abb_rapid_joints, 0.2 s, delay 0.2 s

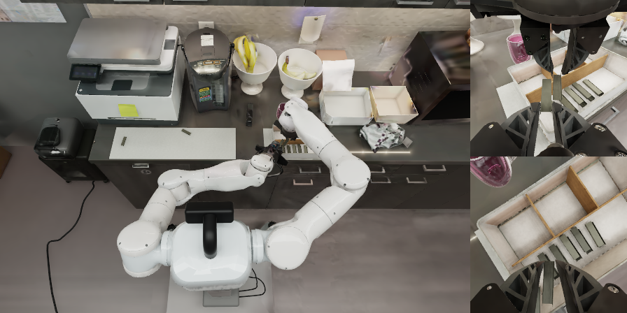R joints 19 -38 -25 -84 172 25 -73, 518 -325 96, 22 -14 -97, -54 -84 0, 12. L joints 30 -96 -11 -85 -85 29 61, 463 -268 101, 71 -46 -53, -55 -83 -1, 13. Camera -158 -44 1167, 48 -3 -88, -3 -100 2
T_ROB_R: MoveAbsJ [19.5,-38.1,-25.2,-83.6,171.6,25.4,-73.3], vmax, fine, tool0;
T_ROB_R: g_MoveTo 11.9;
T_ROB_L: MoveAbsJ [29.9,-96.3,-11.1,-84.6,-85.3,28.7,61.1], vmax, fine, tool0;
T_ROB_L: g_MoveTo 13.3;

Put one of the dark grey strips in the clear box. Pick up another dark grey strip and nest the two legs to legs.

T_ROB_R: MoveAbsJ [19.3,-38.0,-24.9,-83.6,171.5,25.4,-73.4], vmax, fine, tool0;
T_ROB_R: g_MoveTo 8.2;
T_ROB_L: MoveAbsJ [29.4,-98.5,-10.1,-81.7,-84.2,28.0,58.1], vmax, fine, tool0;
T_ROB_L: g_MoveTo 7.6;
